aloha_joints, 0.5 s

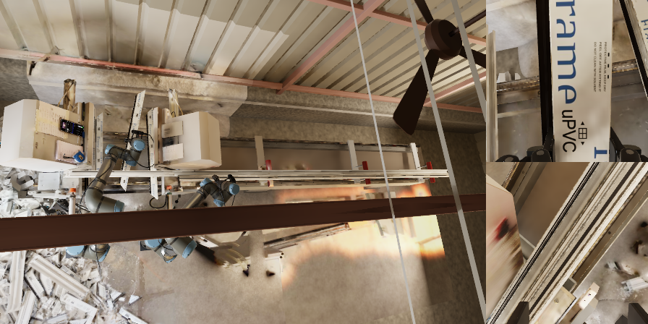R joints -135 -99 -82 -82 110 11, 384 -701 456, 32 12 -94, -77 -54 -34, 87. L joints -111 -130 -65 -56 105 -11, 753 -108 289, 40 10 -91, -11 -98 -16, 46. Camera -2 -2 2652, 22 -39 -90, -9 -92 38
[-1.935, -2.268, -1.142, -0.976, 1.824, -0.184, 0.52, -2.357, -1.726, -1.426, -1.434, 1.912, 0.197, 0.99]

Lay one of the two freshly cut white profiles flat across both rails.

[-1.935, -2.308, -1.104, -1.056, 1.770, -0.227, 0.05, -2.357, -1.726, -1.426, -1.434, 1.912, 0.197, 0.99]
